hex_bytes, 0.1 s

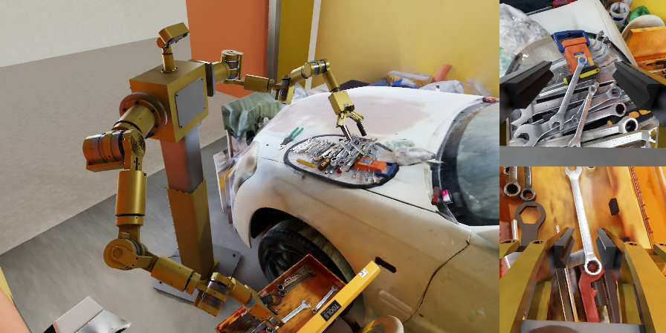R 102 1096 602, 50 85 16, 44 -9 -89, 31. L 480 650 1178, 36 65 -67, -87 -2 -49, 79. Camera 787, 0 56 83, 100 0 0

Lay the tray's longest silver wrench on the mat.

84581085584383D783A4A8008008008008008001F1
